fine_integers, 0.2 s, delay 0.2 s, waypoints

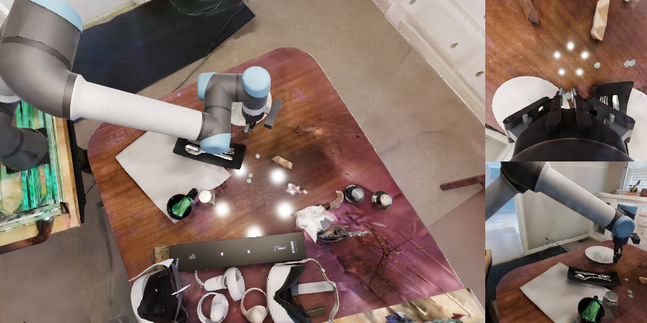R 782 -133 67, -1 0 -100, -64 -77 1, 18. Camera 637 -489 948, 8 26 -96, 96 -29 0
78242,-13311,6720,29510,-10697,-138,1822

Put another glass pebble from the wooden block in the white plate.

78800,-2539,7382,29334,-11182,-39,0
